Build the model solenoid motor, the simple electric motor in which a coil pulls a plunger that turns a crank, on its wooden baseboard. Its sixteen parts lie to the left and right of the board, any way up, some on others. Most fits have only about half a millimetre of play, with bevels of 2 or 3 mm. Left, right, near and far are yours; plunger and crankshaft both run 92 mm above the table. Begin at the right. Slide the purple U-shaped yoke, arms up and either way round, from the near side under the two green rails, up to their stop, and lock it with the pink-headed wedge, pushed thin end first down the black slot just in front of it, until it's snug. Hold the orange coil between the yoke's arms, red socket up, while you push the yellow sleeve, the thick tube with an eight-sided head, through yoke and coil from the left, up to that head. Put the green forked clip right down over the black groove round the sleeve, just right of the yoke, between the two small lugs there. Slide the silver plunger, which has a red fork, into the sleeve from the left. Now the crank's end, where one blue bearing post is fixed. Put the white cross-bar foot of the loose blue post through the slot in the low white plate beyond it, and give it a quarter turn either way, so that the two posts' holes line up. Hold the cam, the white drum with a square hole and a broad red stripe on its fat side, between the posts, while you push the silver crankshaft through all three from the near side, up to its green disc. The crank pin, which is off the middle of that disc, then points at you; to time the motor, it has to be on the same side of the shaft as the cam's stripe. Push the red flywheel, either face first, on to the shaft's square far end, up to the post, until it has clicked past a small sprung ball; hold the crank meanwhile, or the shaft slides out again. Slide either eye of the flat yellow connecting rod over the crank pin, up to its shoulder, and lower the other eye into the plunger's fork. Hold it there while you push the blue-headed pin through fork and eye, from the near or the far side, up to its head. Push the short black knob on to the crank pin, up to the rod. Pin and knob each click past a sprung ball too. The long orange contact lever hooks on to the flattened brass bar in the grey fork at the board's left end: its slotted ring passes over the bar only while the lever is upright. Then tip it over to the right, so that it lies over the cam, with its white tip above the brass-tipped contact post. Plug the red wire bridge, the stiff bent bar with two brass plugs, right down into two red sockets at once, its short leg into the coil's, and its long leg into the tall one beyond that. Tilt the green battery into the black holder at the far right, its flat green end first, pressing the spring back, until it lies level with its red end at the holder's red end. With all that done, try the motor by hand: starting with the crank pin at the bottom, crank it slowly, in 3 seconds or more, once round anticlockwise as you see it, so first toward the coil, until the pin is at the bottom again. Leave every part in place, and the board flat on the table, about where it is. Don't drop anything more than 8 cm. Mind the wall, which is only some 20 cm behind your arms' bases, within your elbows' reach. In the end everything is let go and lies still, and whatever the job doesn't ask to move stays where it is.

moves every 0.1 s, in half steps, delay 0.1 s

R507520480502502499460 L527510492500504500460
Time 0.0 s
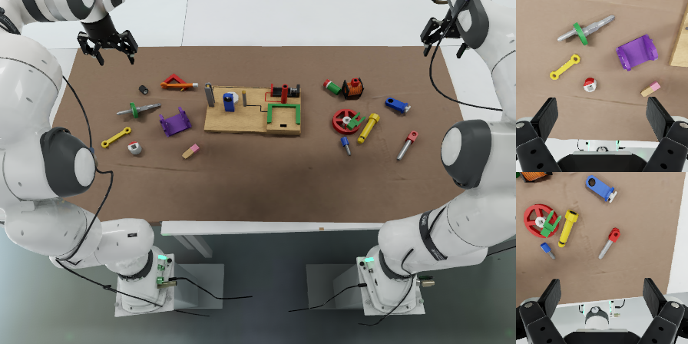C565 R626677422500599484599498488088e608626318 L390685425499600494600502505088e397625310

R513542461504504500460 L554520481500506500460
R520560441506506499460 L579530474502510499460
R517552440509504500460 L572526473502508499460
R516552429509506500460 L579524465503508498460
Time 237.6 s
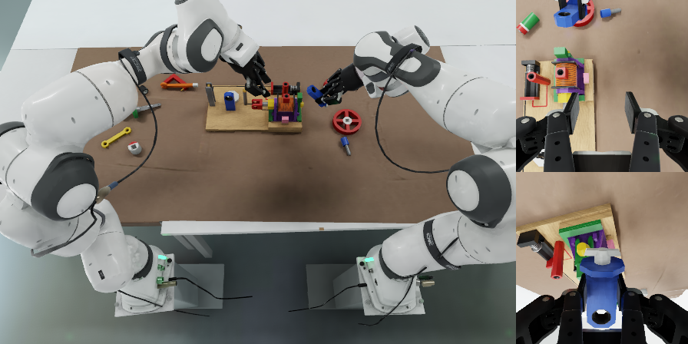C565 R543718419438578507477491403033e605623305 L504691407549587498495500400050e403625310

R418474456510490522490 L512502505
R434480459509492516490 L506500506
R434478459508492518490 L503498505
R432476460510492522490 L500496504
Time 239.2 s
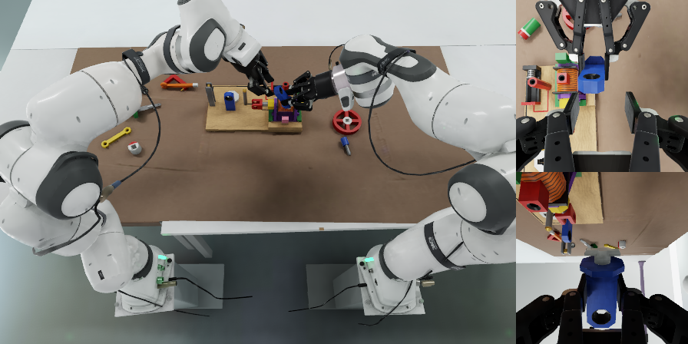C565 R514707410415552506493500400033e604623304 L506691408550586498495500400050e404625311

R489504481
R493506483
R496506484
R496506484
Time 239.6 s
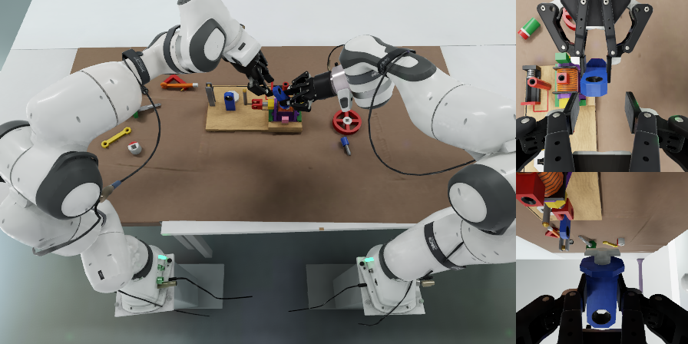C565 R512706410414551506494501400033e604623304 L506691408550586498495500400050e404625311

R497504486
R499502489
R502498495
R503496496
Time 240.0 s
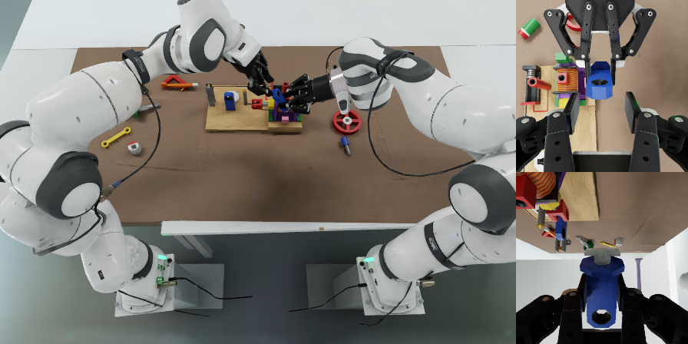C565 R512708408414550505494500400033e605623304 L506691408550586498495500400050e404625311

R503496498
R501494497
R501496497
R501496497
R501496497
R501496497
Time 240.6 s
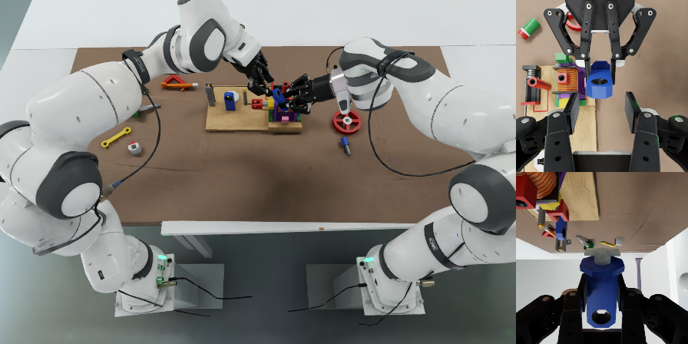C565 R512707408414550505494500400033e605623304 L506691408550586498495500400050e404625311

hold
hold
hold
hold
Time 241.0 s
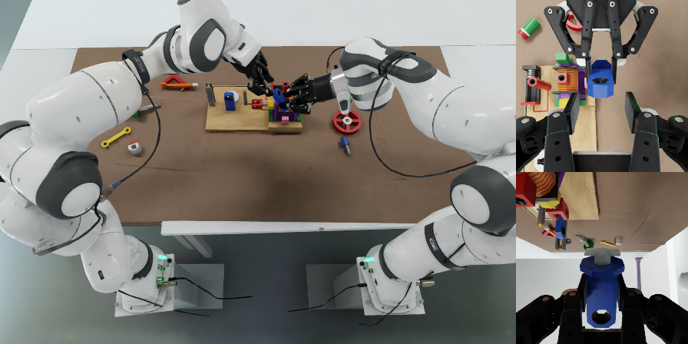C565 R512707408413550505494501400033e605623304 L506691408550586498495500400050e404625311

hold
L509516500
L518530499
L519532501
L523538501
L526538502503500501500
L526536502
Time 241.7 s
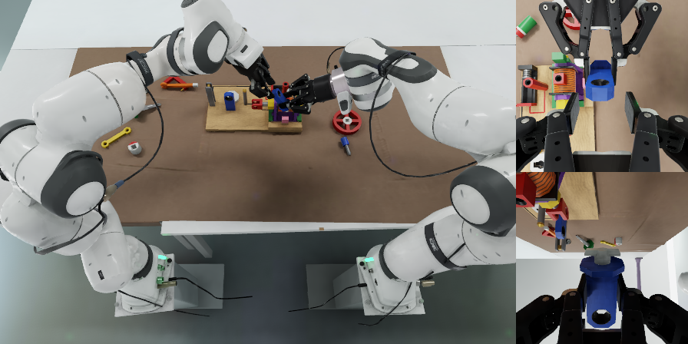C565 R512707408414550505494500400033e605623304 L507694408550587496495499400050e406626312

L522528502
L519526501
L516524500
L518524499
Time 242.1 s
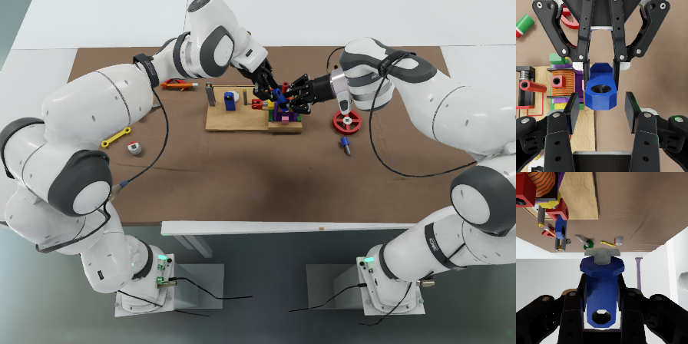C565 R512707408413550505494500400033e605623304 L509698408549587496495499400050e408626313

L518526499
L520528498
L515526498
L512520498
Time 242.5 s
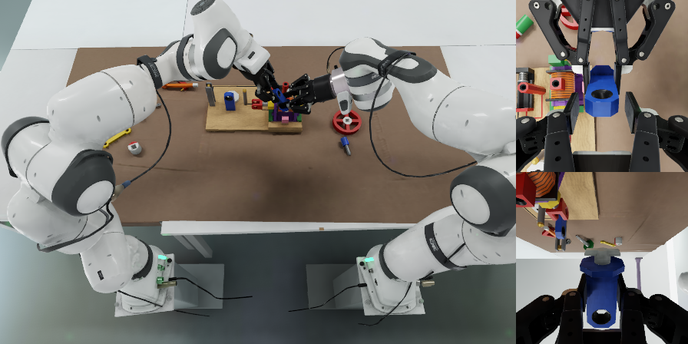C565 R512707408413550505494500400033e605623304 L511700408549587496494499400050e409626313

L509516500
L508512498
L506512499
L506512499
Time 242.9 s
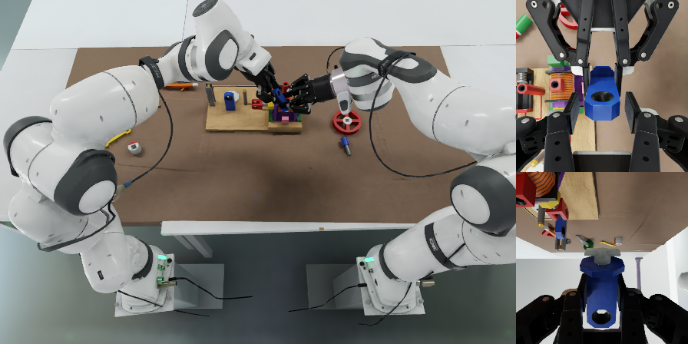C565 R512707408413550505494500400033e605623304 L511700408549587496494499400050e410627313

L505510497
L503508496
L501502497
hold
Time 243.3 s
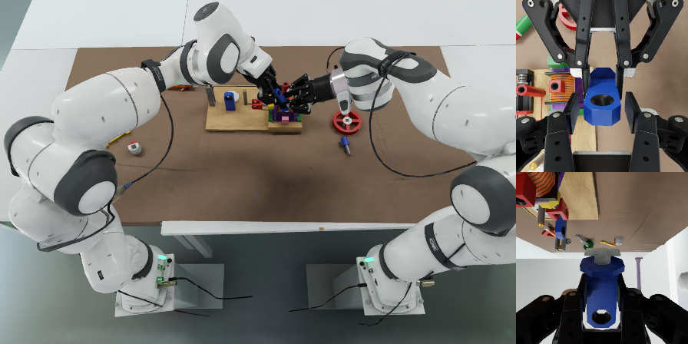C565 R512707408413550505494500400033e605623304 L512702408550587498495500400050e410627313

hold
hold
L499496498502502499460
L499496498502502499460
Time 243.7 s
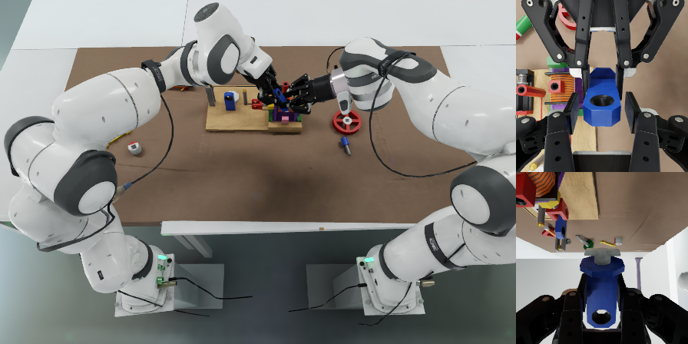C565 R512707408413550505494500400033e605623304 L512702408550587498495501400049e410627313

L499496498500500500460
L499498498500500500467
L499498498500500500467
L499498498500500500467
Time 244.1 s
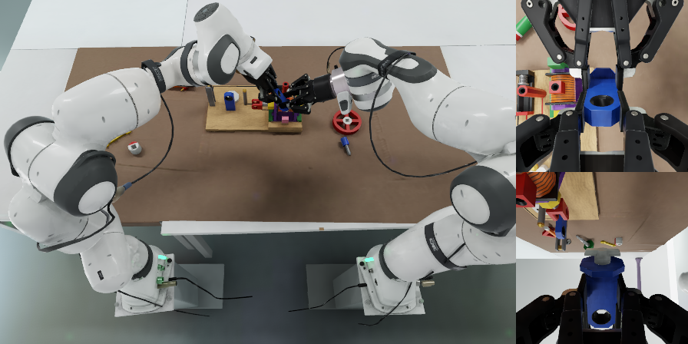C565 R512707408414550505494500400033e605623304 L512702408550587498494501400033e410627313

hold
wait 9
R500502500497500499514
R500502500499500498514
R500502500499500498514
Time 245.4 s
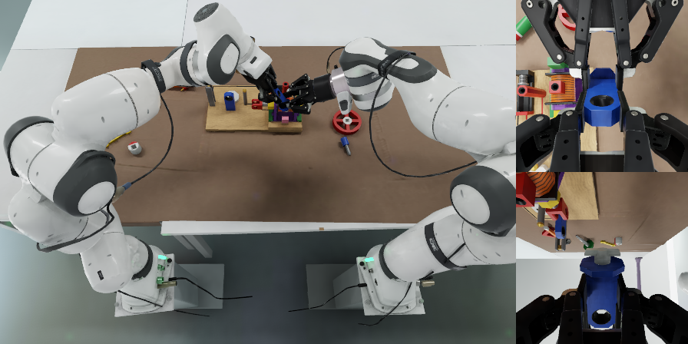C565 R512707408413550505494500400036e605623304 L512702408550587498494501400033e410627313

R501502502499500498508
R504504503
R506504503
R506504503 L498504501
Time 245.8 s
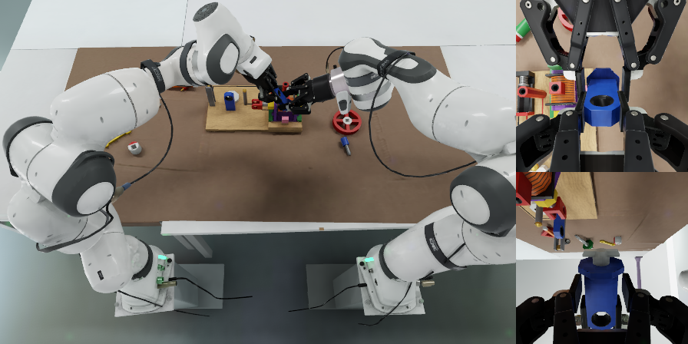C565 R511706407413550505494499400047e605623304 L512701408550587498494501400033e409626313

R506504503
R504504503
R501504502
R501502502
R523490501
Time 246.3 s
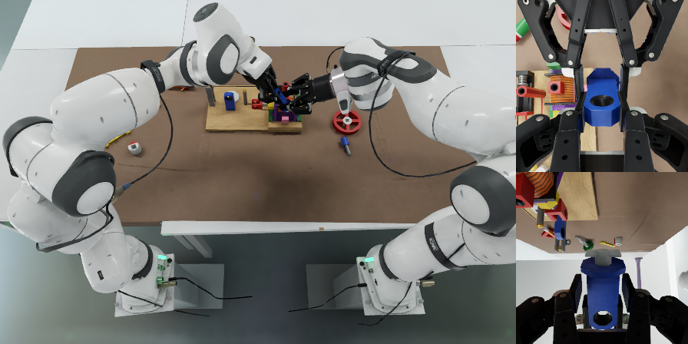C565 R512707408414550505494499400047e605623304 L512702407550587498494501400033e409626313

R543476499
R563462497
R571450492
R576440485
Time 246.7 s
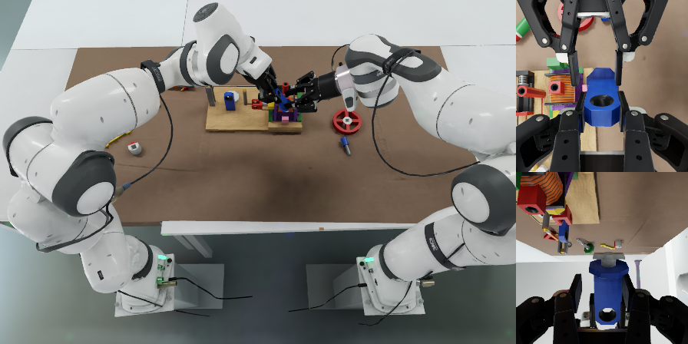C565 R517706409415552504495499400047e606623303 L512702407550587498494501400033e409626313

R576438480
R553452475
R529470475
R510486474
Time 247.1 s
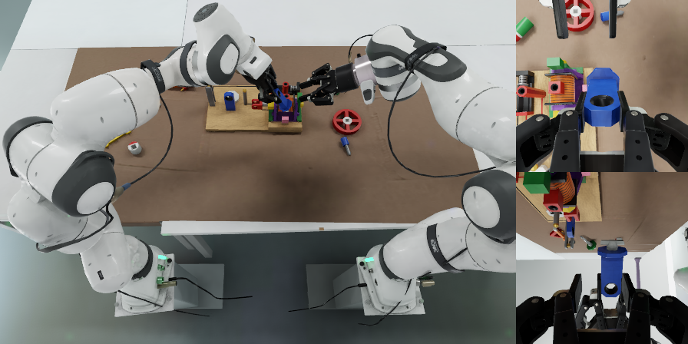C565 R527699410414551505494500400047e610623299 L512702407550587498494501400033e409626313

R502494474
R501496477
R501494477
R500492479
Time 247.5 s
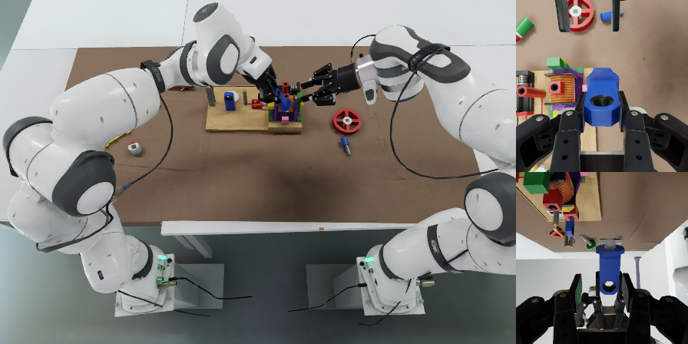C565 R528699409414551505494499400047e610623297 L512702407550587498494501400033e409626313

R500492484
R499492489
R497496495
hold
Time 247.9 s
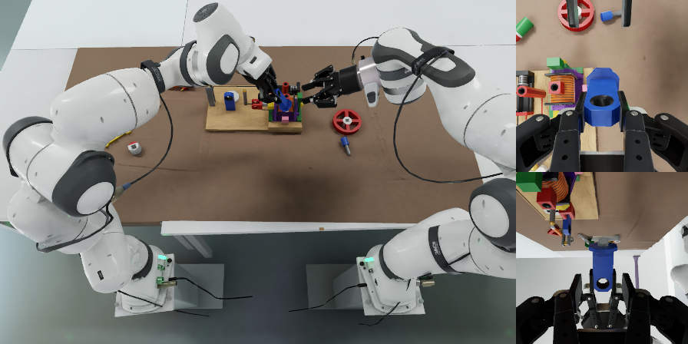C565 R529697407414550505494499400047e612623295 L512702407550587498494501400033e409626313

R497502504
R498504505
R499504507
R499504507
R499504507
R499504507
R499504507
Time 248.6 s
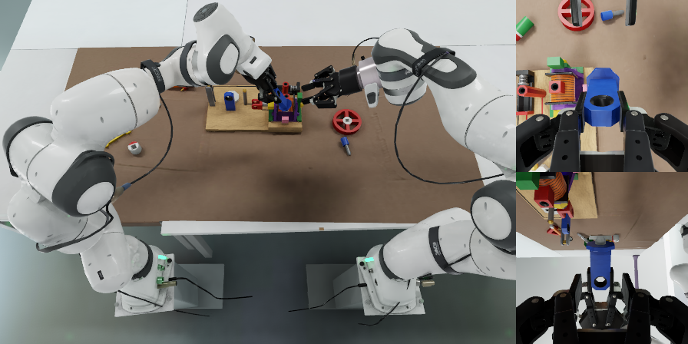C565 R528697406414550505494499400047e612623294 L512702408550587498494501400033e409626313

R498504505
R498504505
R498504505
R498502505
R498502505
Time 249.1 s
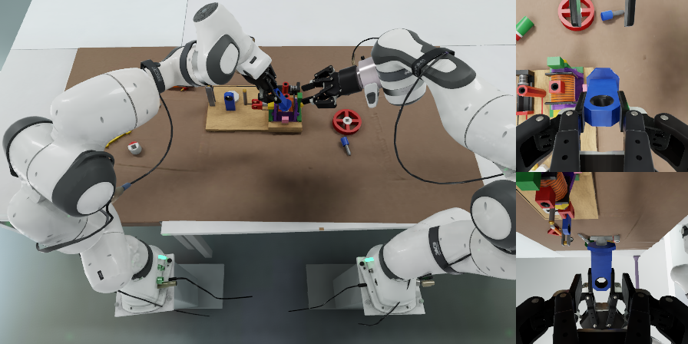C565 R528697406414550505494500400047e612623294 L512702408550587498494501400033e409626313

R499500503
R499498503
R499496503
R499496503
hold
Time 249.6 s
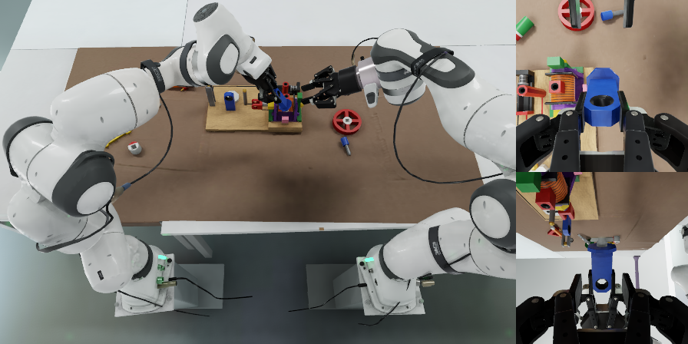C565 R528698407414551505494499400047e612623295 L512702408550587498494501400033e409626313

hold
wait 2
R527506492
R557512482
R582516475
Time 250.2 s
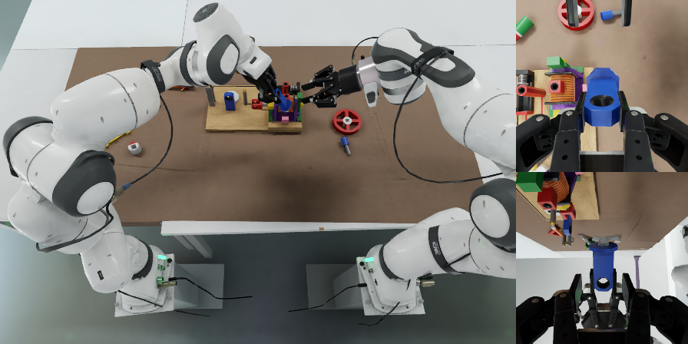C565 R528698407414551505494500400047e612623295 L512702408550587498494501400033e410627313

R576514467
R582510459 L507500528500500504490
R585506451505496502500 L512500558500498509490
R595506445504496500500 L519500583502498515490
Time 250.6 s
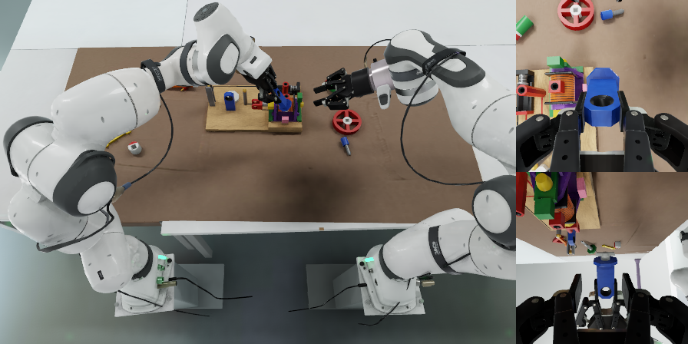C565 R538701408415552505493497400047e613623295 L512702408549587498494501400033e410627313

R576502448505498502500 L519502579501498513490
R578502447505500493500 L514508586502498515490
R581506444504500486500 L505510591501498518490
R589508441502500478500 L496510600501498518490
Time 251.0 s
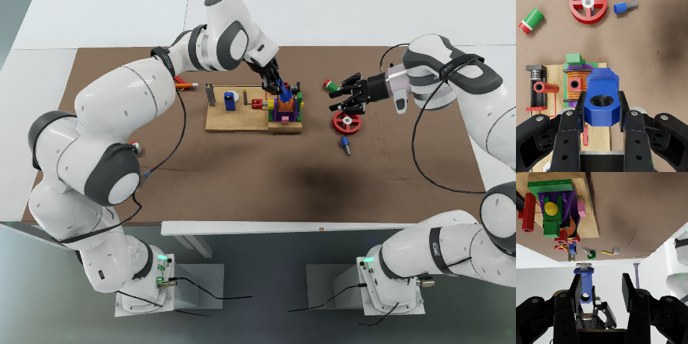C565 R552704404417555505492498400047e616624290 L513702418543590498495501400033e419631319

R572502448500502484500 L495506585501498513490
R574500447497504483500 L485510584502498515490
R577506446496506481500 L475514583502500515490
R587512442495506478500 L466514587501500518490
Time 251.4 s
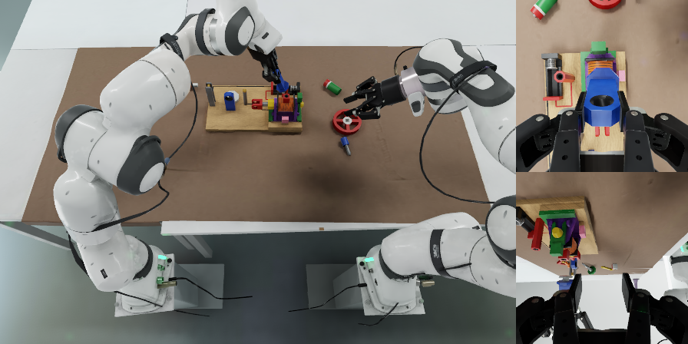C565 R564706401423564506491498400047e617625284 L511704430535594499496500400033e427636327

R568506449497504483500 L472510573501500513490
R569506448497504483500 L464516571501500513490
R574510447496504481500 L457522567502500512490
R583514444496506477500 L447526569502500515490
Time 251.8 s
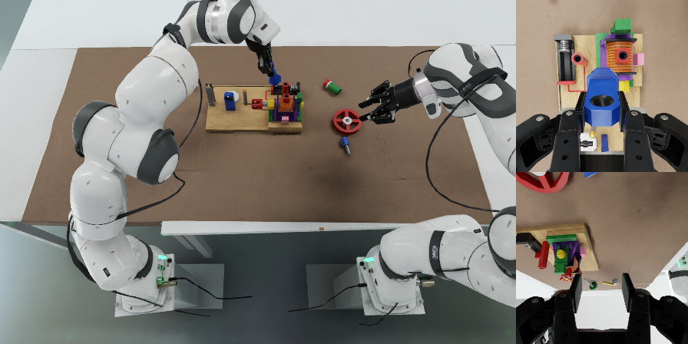C565 R575708397431572506489498401047e617626278 L506707439528596499497500400033e431642333

R566510450497506483500e477514442 L454520558502500512490
R568510449497506483500e475514443 L449524552502502512490
R573512446497504479500 L441530546502504512490
R583516444495506475500 L431536545501504513490
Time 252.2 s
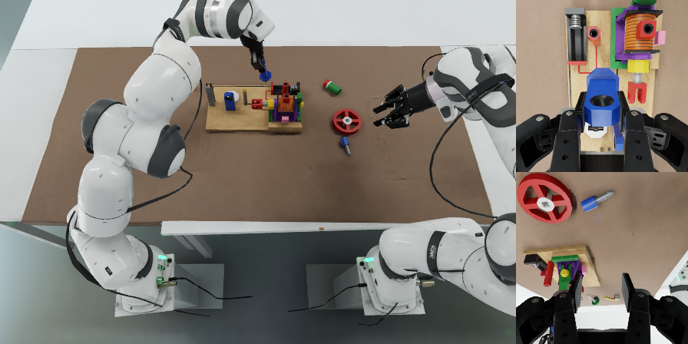C565 R587711394439579506486497401047e615626275 L498711446520598500499500400033e432646338

R564512451496504481500 L443528537501504511490
R563512449496506481500 L439532530501504511490
R569514448497504479500 L434536521500504512490
R579518445496506477500 L426544516500506512490
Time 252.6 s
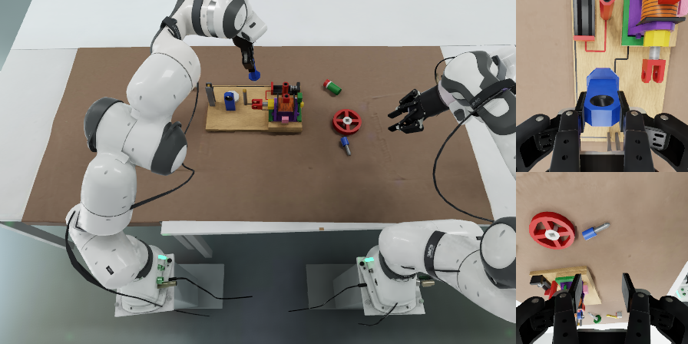C565 R599713390448585506484497401047e613627272 L489715451513599501500500400033e432648340

R561512450497504483500 L439538509500506509490
R563512449496506481500 L438542500499506507490
R569514448497506479500 L440542495501504506490
R579518445496506477500 L436546488501504506490
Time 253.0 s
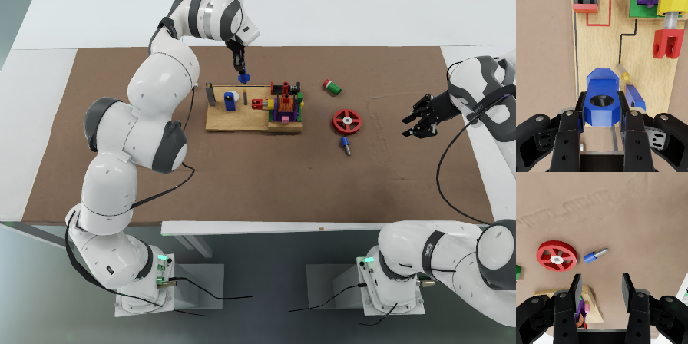C565 R611715387457590506481497402047e611627270 L480721453506600500501500400033e432648341

R560514451496504481500 L448536485500506504490
R561514450496504481500 L458532478501506502490
R566516450497504479500 L466530476500506500490
R577518446497506474500 L467532473
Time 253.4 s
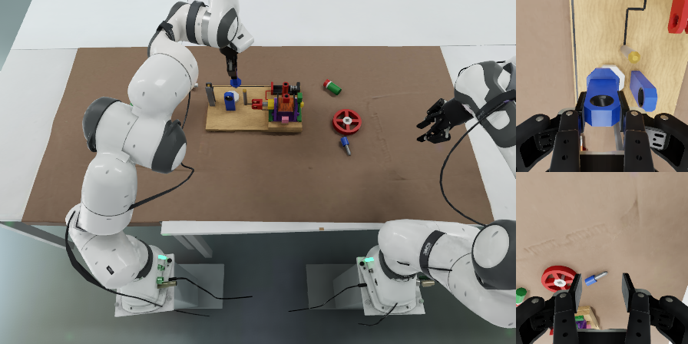C565 R622718384467594504479497402047e609628269 L472728454500600500501500400033e431648341

R561516453498506480500 L472526474501506497490
R562516454499506478500 L477526476501506497490
R567518456498506476500 L486526478501506497490
R579522453498506471500 L490528478500506496490
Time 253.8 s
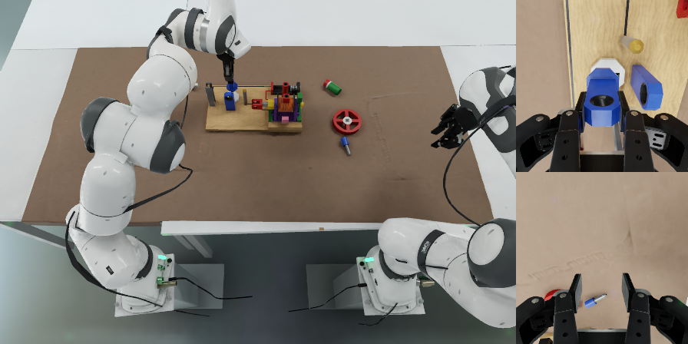C565 R634720379477597503477497403047e607628268 L469732453499600500502500400033e431647340

R562518459499506478500 L492522482500506496490
R563518458499506478500 L493522483502506495490
R568520458498506476500 L497522486502506495490
R579522453498508471500 L498524488502506495490
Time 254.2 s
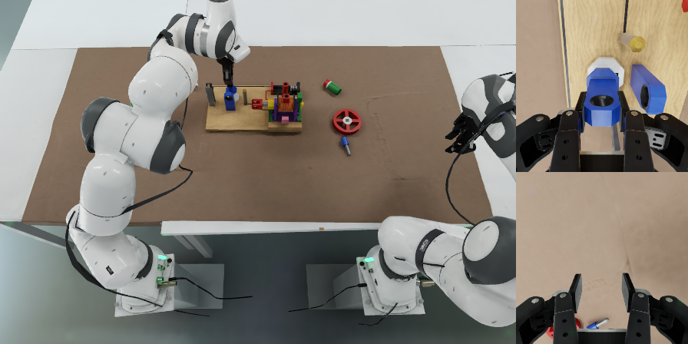C565 R646722376489599501475498403047e605628268 L468736452498600500502500400033e431647340

R562520459498506476500e461506487 L499520487502506495490
R562522459499504482500 L499514487502506495490
R568522458499504489500 L500508488502506495490
R577524457500502491500 L502504487499508494490
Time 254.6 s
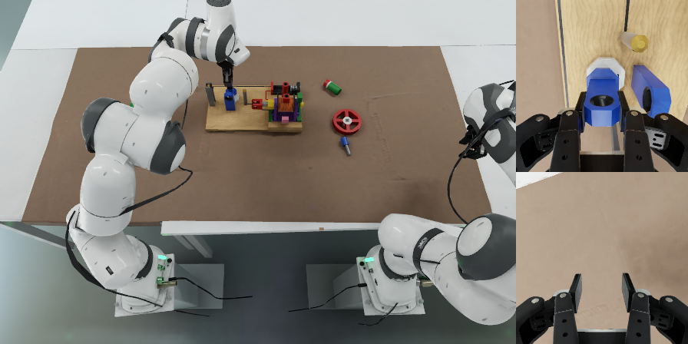C565 R656724372499600501471501404047e603628269 L468738452498600500502500400033e431647340

R568524462 L500502488499506494490
R563526465 L500502488499506494490
R554526470 L501502490501504493490
R549524473497494499500 L503500489501504493490
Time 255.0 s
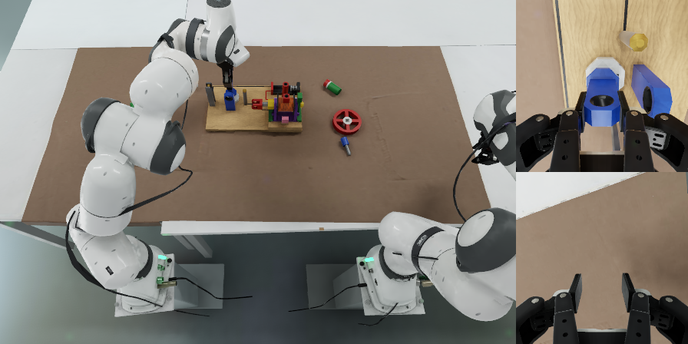C565 R666725369502600502469502405047e603627270 L468739451498600500500500400033e431646339

R545520475496494500500 L503496489
R540516478496496500500 L504494491
R535512481 L503494496
R530512481
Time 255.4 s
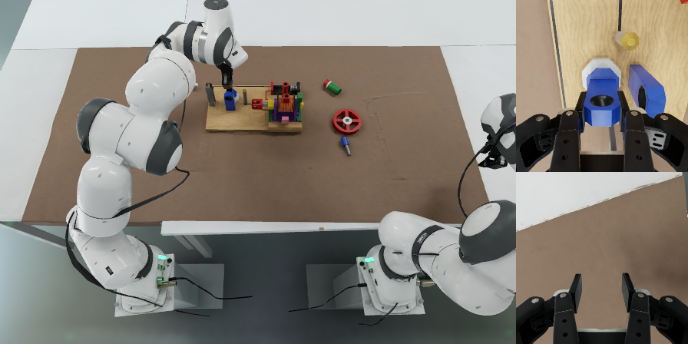C565 R672727367502600502469502405047e604627272 L468739450500600501498501400033e430645338

R529510482497494499500 L502502503
R528510480497494499500 L503504505
R528510480 L501504506
R523510480 L501504506
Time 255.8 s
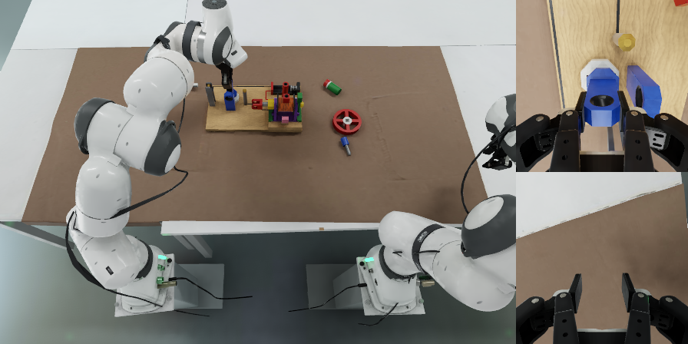C565 R675728366502600501469502405047e605626274 L468738449501600500498500400033e429644338

R518510483 L500504504
R512508484 L500504504
R510508485 L500504504
R507508484 L500504504
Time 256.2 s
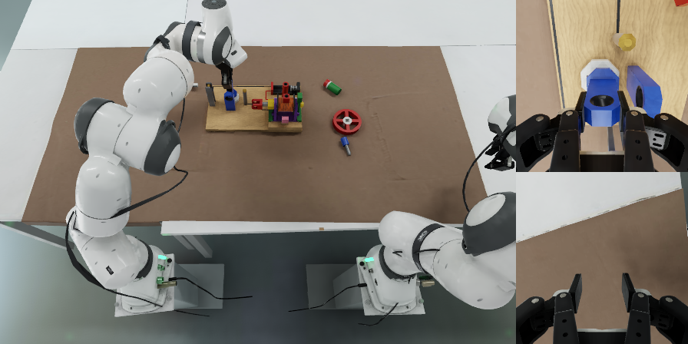C565 R676728366502600501469502405047e605626274 L468738450501600500499500400033e429644338

R507508484 L500504504
R507506487 L500504504
R504506491 L500502504
R500504496 L500502504
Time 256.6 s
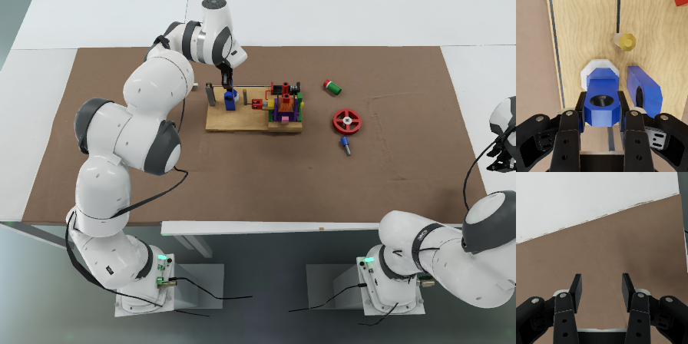C565 R678729364502600500471501404047e605626275 L468739450501600500499500400033e429644338

R496502497 L500502504
R496502500 L502500503
R496502500 L502498503
L502498503
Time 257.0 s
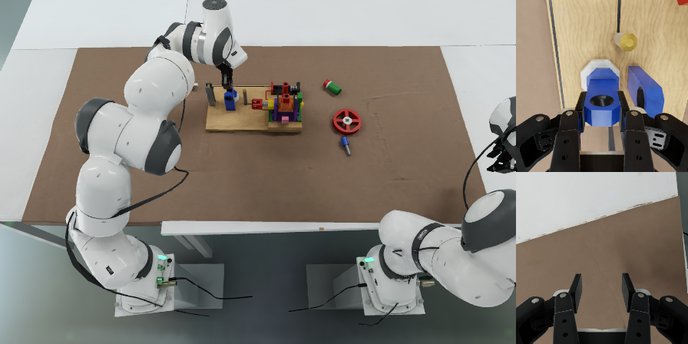C565 R678729364502600500472500404047e605626275 L468739450501600500498500400033e430645338

L502496503
L502498503
hold
hold
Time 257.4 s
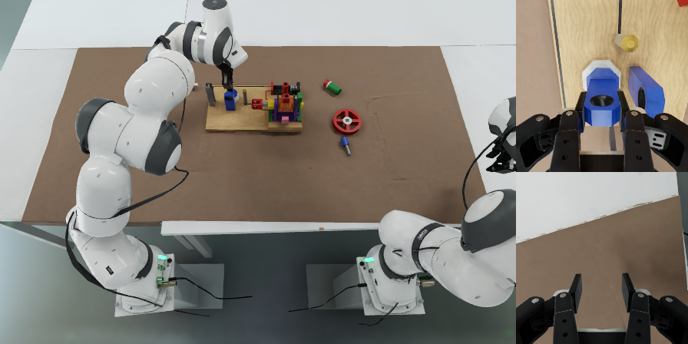C565 R678729364502600500472500404047e605626275 L468739450501600501498501400033e430645338

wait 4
L498502497
L498506497
L498510497
L499514498499500503490
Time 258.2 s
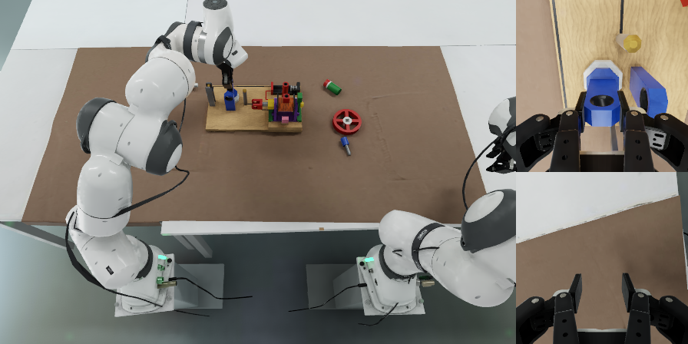C565 R678729364502600500472500404047e605626275 L468739451501600501498501400033e430645339

L499512498
L499508498
hold
hold
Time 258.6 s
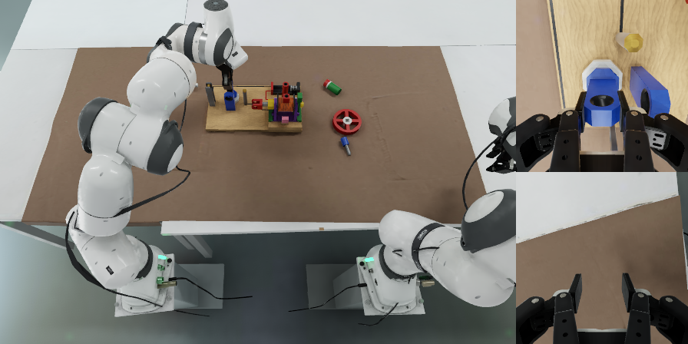C565 R678729364502600500472500404047e605626275 L468741450500600500499500400033e430646339

hold
L500508500
L501512502
L501518502
L503520501
L502524499
L501524497
L501518497
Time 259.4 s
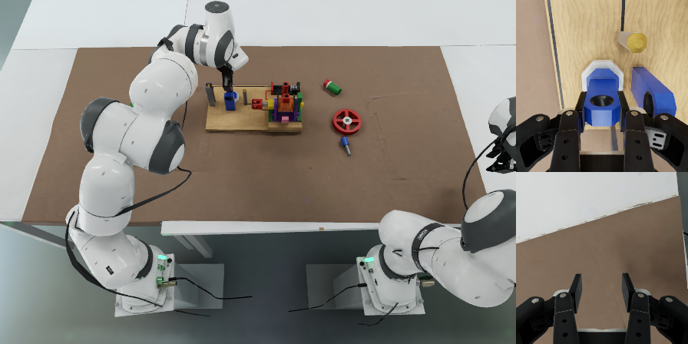C565 R678729364502600500472501404047e605626275 L468743451499600500498500400033e431646340

L500520496500500500490
L499524494
L498528492498500501490
L498528492
L498528492
L498528492
L498528492
L498528492
L498528492
L498528492
L498528492
L499520494500482500490
L500512496500466500490
L500512496500452500490
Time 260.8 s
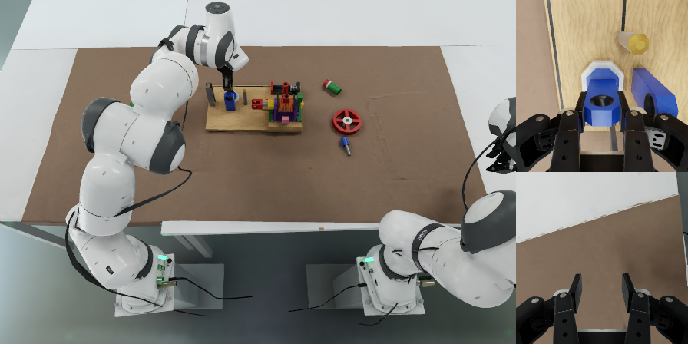C565 R677729364502600500471501404047e605626275 L468743451499600500501500400033e431647340

L500510496500444500490
L500510496500442500490
L502510495500442500490
L502510495500442500490
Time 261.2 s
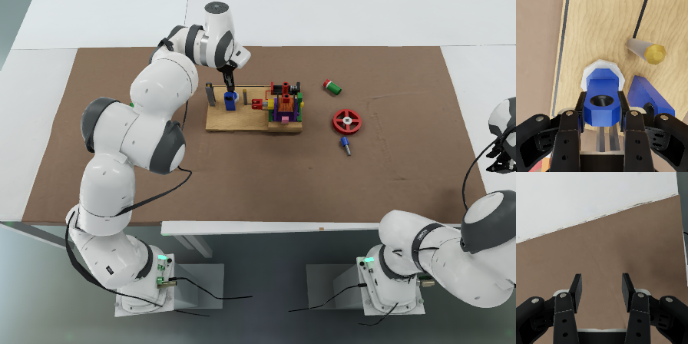C565 R677729364502600500471501404047e605626275 L467743450500600500526500403033e431647340

L502508495500438500490
L502508495500438500490
L502508495501438502490
L503508496501438502490
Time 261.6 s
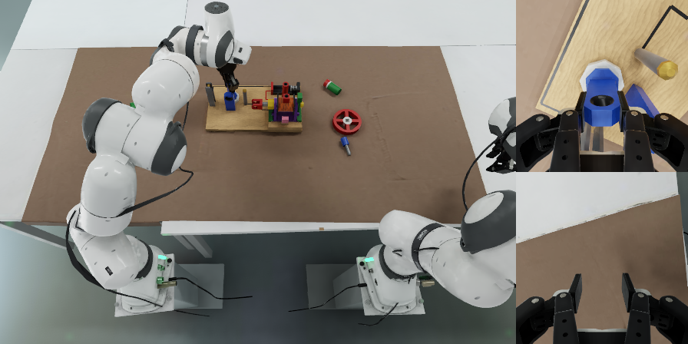C565 R677729364502600500471501404047e605626275 L468743450500600499552499414033e432647339

L503506496501438502490
L503506496500438500490
L503506496500438500490
L503506496500438500490
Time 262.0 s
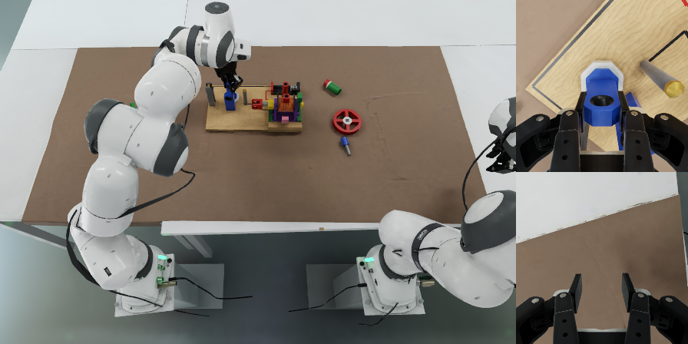C565 R677729364502600500471501404047e605626275 L468743450500600499574499433033e433647339

L503504496500438500490
L503504496500438500490
L503504496500438500490
L503504496501438502490
